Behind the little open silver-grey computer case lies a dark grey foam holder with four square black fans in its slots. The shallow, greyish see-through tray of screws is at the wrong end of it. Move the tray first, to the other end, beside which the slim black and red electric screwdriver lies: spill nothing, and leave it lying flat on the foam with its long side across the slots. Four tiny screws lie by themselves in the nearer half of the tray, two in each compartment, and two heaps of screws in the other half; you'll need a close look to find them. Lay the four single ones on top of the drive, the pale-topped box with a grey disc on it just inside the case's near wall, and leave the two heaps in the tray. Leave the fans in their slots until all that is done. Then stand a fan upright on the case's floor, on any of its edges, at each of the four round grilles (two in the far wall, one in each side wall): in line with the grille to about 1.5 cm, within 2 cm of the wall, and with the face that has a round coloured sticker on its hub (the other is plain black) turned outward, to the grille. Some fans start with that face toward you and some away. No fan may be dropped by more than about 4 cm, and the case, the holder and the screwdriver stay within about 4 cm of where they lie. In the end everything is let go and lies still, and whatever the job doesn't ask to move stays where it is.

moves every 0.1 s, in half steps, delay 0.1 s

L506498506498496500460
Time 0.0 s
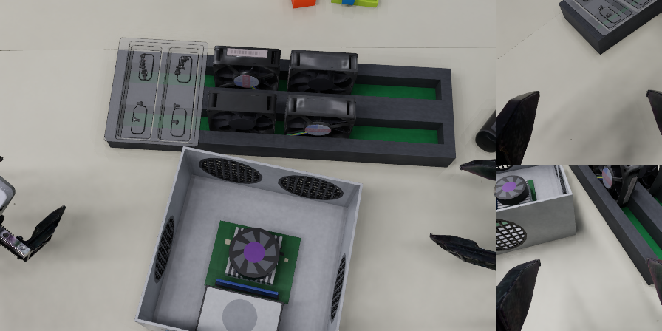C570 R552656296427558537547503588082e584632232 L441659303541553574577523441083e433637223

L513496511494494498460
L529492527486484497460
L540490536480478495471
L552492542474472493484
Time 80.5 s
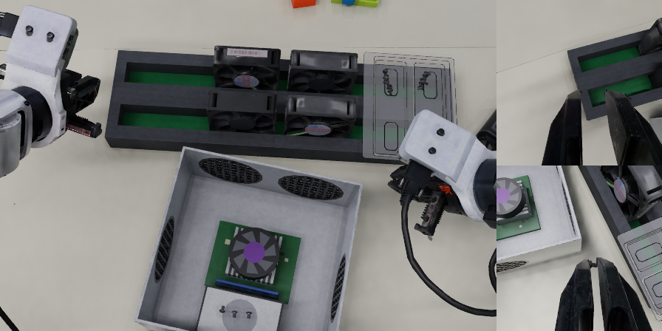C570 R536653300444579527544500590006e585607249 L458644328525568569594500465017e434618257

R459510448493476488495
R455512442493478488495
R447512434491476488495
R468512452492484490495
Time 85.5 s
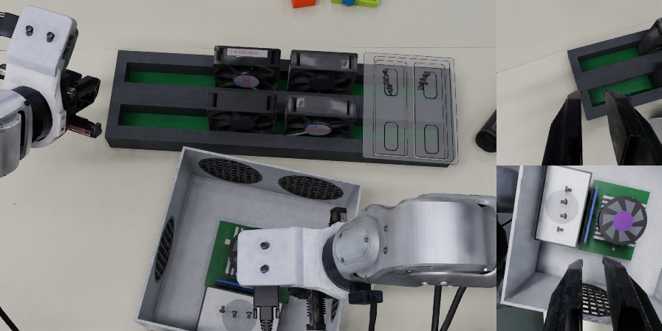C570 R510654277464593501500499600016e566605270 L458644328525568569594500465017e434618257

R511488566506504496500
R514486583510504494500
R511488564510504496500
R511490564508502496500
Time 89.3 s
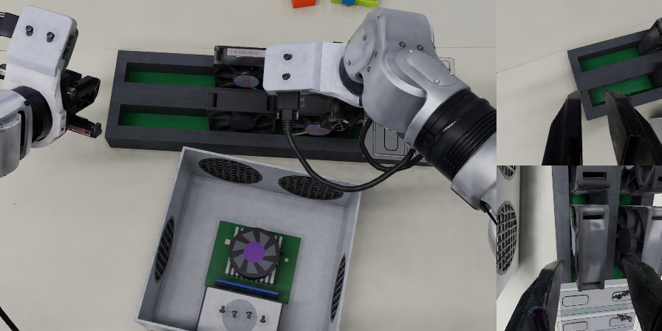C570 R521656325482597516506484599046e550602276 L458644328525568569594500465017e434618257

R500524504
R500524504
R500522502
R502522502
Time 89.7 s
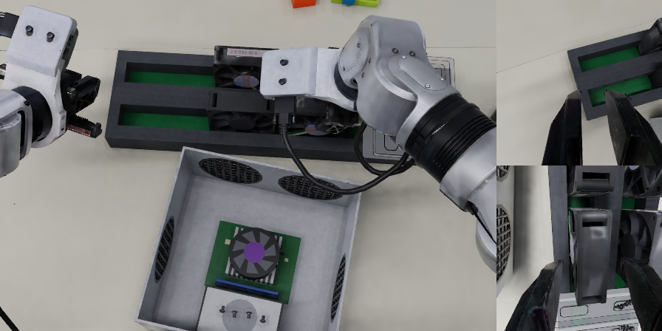C570 R520659326481597517506484599046e548604276 L458644328525568569594500465017e434618257

R502522502
R502518500
R504512500
R504508498
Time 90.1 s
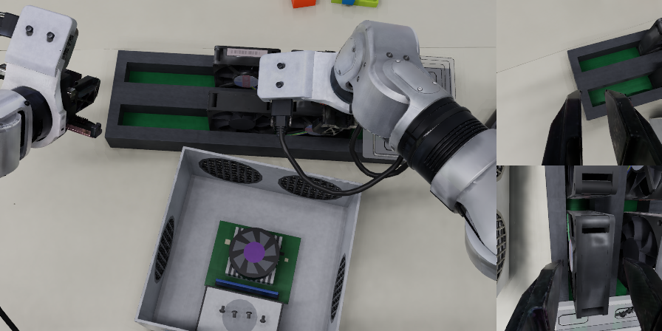C570 R520662326481597517506484599046e547606276 L458644328525568569594500465017e434618257

R504508498
R504508496
R504508496
R502506498
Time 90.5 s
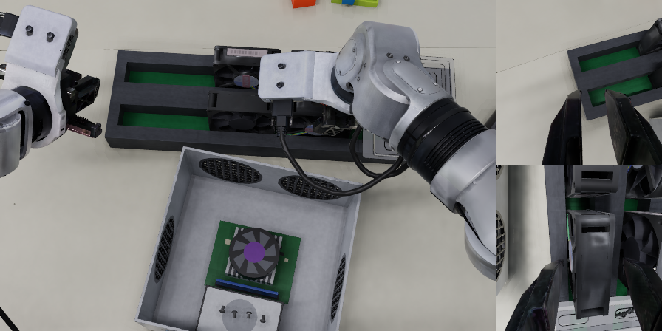C570 R520662326481597517506484599046e547606276 L458644328525568569594500465017e434618257

R502504498
hold
hold
hold
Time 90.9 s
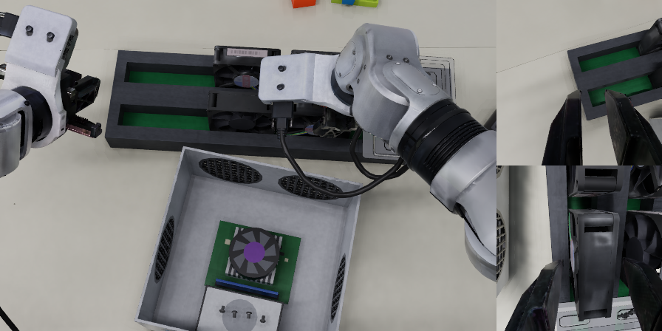C570 R520663326481597516506484599046e547607276 L458644328525568569594500465017e434618257

hold
R502500500500500500460
R500500500500500500460
R500500500500500500469
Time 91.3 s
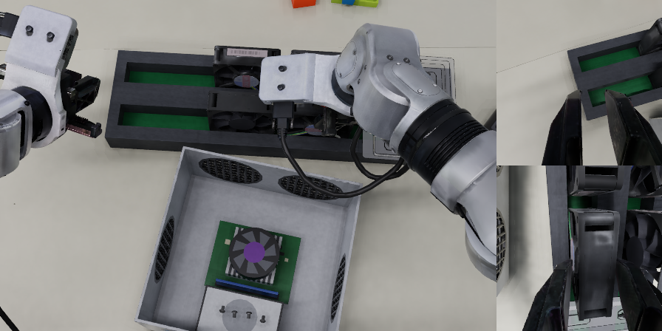C570 R520663326482597516506484599030e547607276 L458644328525568569594500465017e434618257

R500500500500500500474
R498500500500500500474
R498500500500500500474
R500492500
R500484500
R498452500
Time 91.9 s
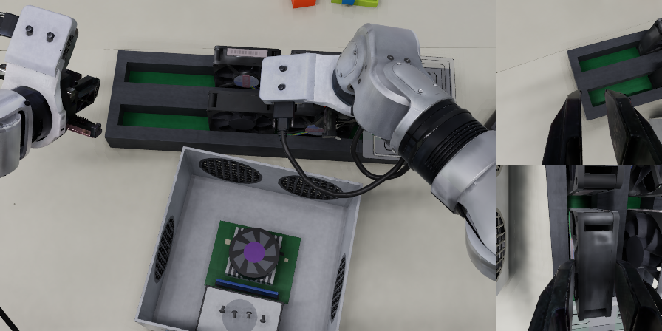C570 R520663326482597516506485599027e547606276 L458644328525568569594500465017e434618257

R498420502
R498410494500486500490
R495418482498472500490
R495432476498460498490
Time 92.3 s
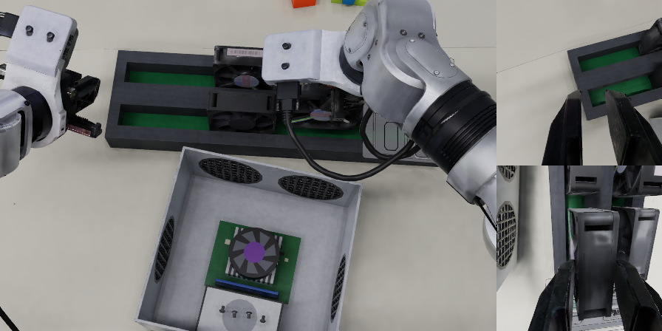C570 R521650326481597515502485599027e549600276 L458644328525568569594500465017e434618257

R495440474498454498490
R494450468498450498490
R494456464498450498490
R492472450500450498490
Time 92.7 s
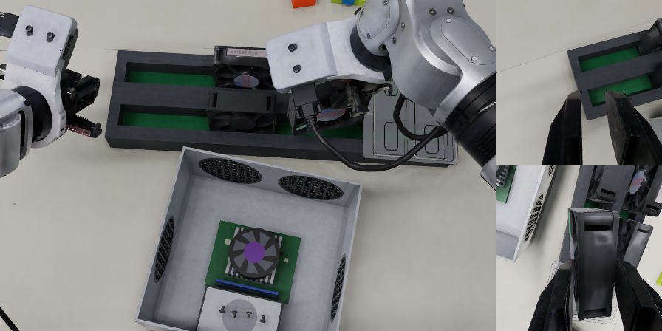C570 R520641321479597507477488596027e552594274 L458644328525568569594500465017e434618257

R487486441500450498490
R487492433500450498490
R483494431498448498490
R485494431498448500490
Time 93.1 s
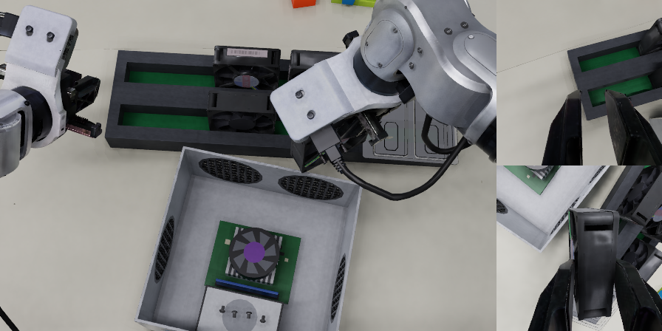C570 R520639311480598500451490586027e558592272 L458644328525568569594500465017e434618257

R485494433500448500490
R485492433500450500490
R485492433500450500490
R485492433500450502490
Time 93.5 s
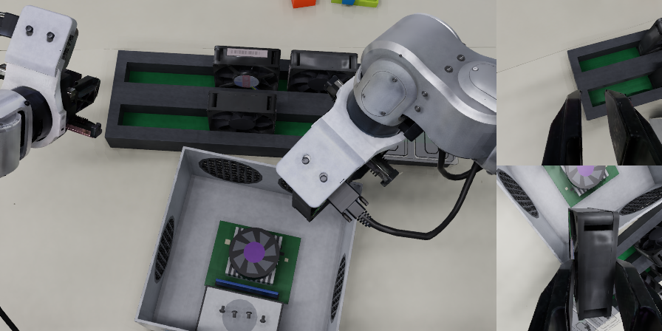C570 R519640299482598492428492569027e562590270 L458644328525568569594500465017e434618257

R487492433500450502490
R488492455500466502490
R488492461500468502490
R490492462500470502490e498482494
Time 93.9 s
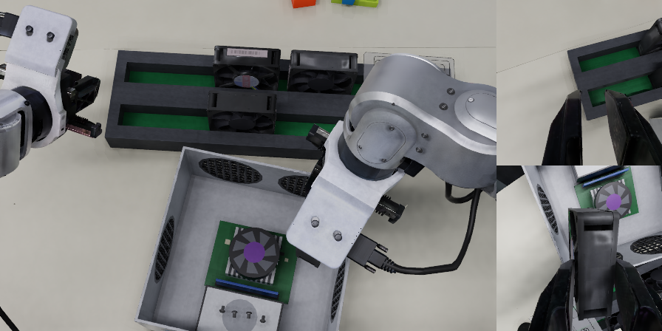C570 R518640289485598486413494550027e564590268 L458644328525568569594500465017e434618257

R490492458500468502490e498480492
R495498472498480500490
R495502474496484502490
R493498476498484502490
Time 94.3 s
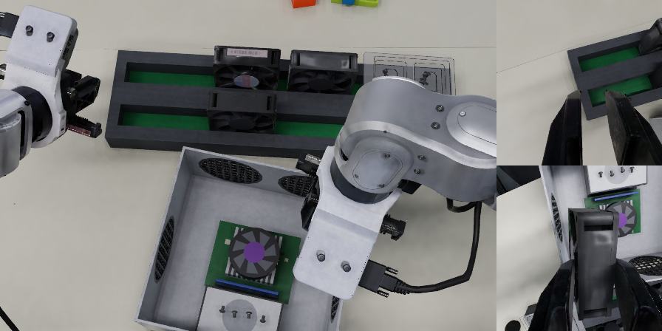C570 R517639284488598484407495536027e564587267 L458644328525568569594500465017e434618257

R493496476498484502490
R493494480500486502490
R493494480500486502490
R493494480500486502490e496484494
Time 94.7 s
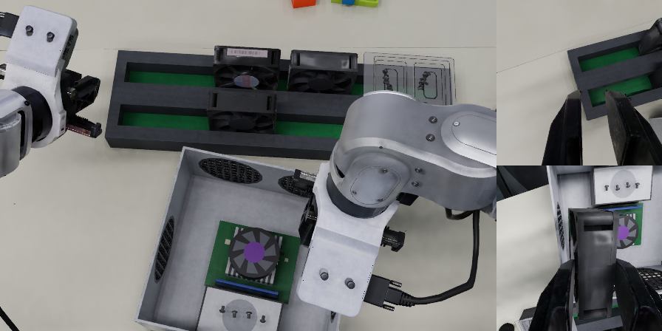C570 R517640280490598482404495529027e564587267 L458644328525568569594500465017e434618257

R493494482500486502490e494484494
R497498486498490502490
R497500488498494502490
R496498494
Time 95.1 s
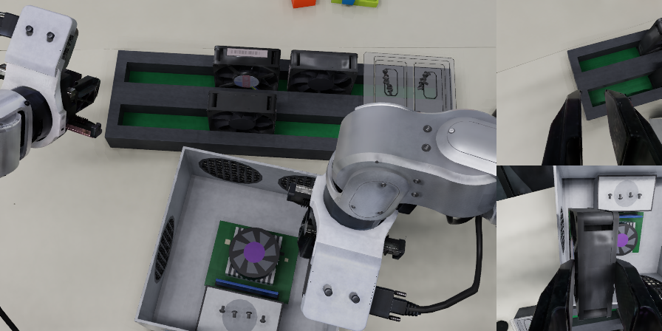C570 R516639278491598482403495522027e564585267 L458644328525568569594500465017e434618257

R496496496
R496496500
R496496500
R496496500
R496498500
R496498500
R498498498
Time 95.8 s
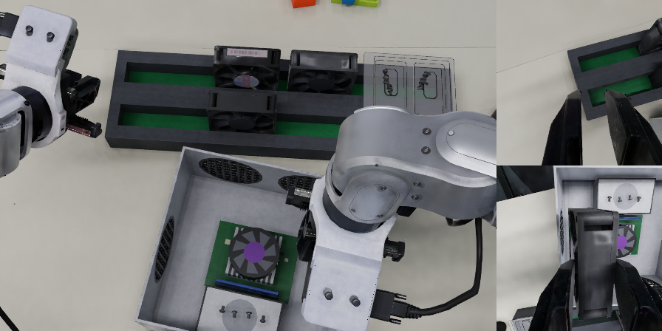C570 R516639278491598482402495521027e564585267 L458644328525568569594500465017e434618257

hold
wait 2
R500530500
R502560500
R506564502
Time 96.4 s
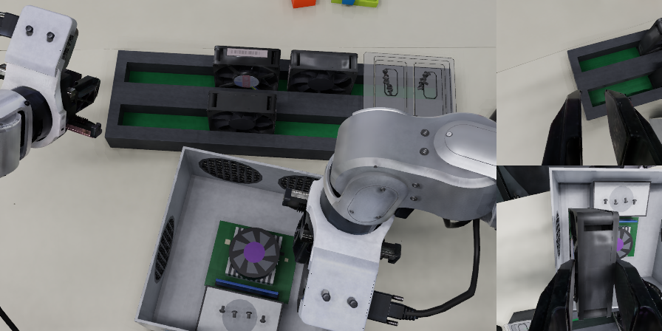C570 R515641277489598481403493521027e563586267 L458644328525568569594500465017e434618257

R506562502
R502560502
R504548502
R506542502
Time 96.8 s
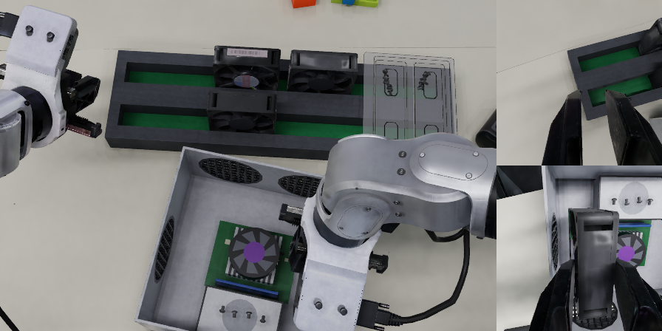C570 R515651277489598481402493521027e563591269 L458644328525568569594500465017e434618257

R508540502
R508542502
R508534502
R508528502
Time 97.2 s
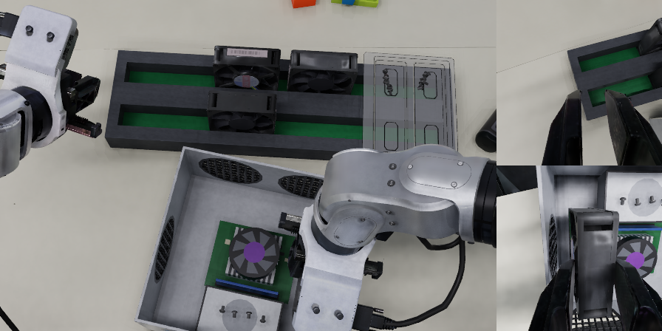C570 R515658277489598481403493521027e562594271 L458644328525568569594500465017e434618257

R508520502
R506520502
R506522500
R506524500
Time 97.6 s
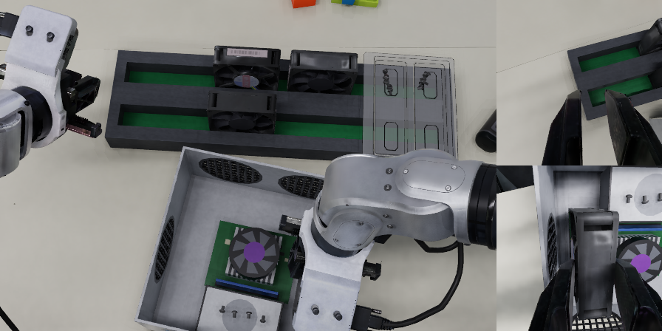C570 R515660277489598482403493521027e562595271 L458644328525568569594500465017e434618257

R508522500
R506516500
R506512500
R506508500e504512500
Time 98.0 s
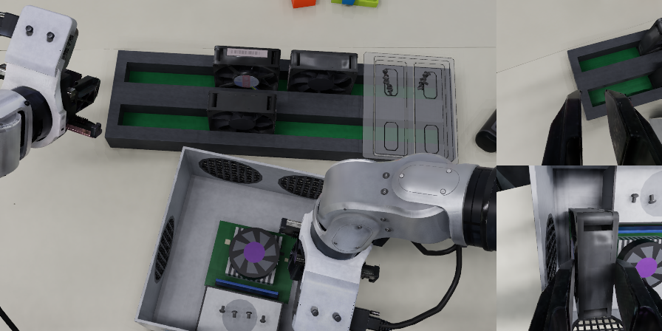C570 R515663277489598482403493521027e562597272 L458644328525568569594500465017e434618257

R506508500
R504504500
R502502502
hold
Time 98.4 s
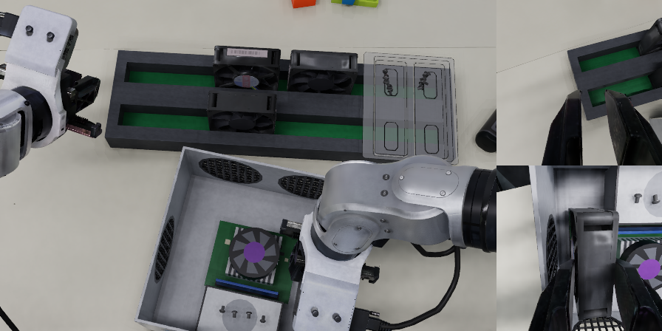C570 R516664277489598482403493522027e562598272 L458644328525568569594500465017e434618257

hold
hold
hold
hold
